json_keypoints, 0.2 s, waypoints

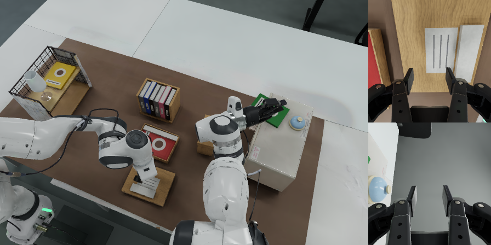R 668 -471 339, 67 -74 0, 0 0 100, 38. L 306 -34 69, 0 6 -100, -100 -3 0, 54. Camera 5 -341 1189, 46 19 -87, 38 -93 0
{"right": {"points": [587.3, -382.3, 339.0, 668.0, -471.2, 310.1, 667.8, -471.2, 368.2]}, "left": {"points": [305.8, -40.4, 188.9, 268.9, -34.5, 68.9, 343.0, -32.6, 69.1]}}

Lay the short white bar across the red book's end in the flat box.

{"right": {"points": [587.0, -382.4, 339.2, 667.7, -471.3, 310.3, 667.6, -471.3, 368.5]}, "left": {"points": [274.6, -46.6, 190.1, 237.5, -45.8, 70.1, 311.8, -43.5, 70.2]}}
